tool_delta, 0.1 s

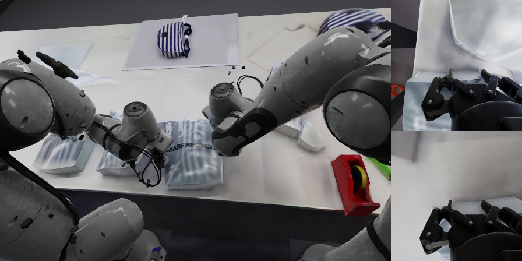R 12 812 428, -1 100 1, -15 1 -99, 88. L -258 822 390, -3 100 0, -20 0 98, 88. Camera 838, -11 84 53, 99 13 0

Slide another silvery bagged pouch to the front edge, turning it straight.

R518500493499501500500 L509504497500497500499
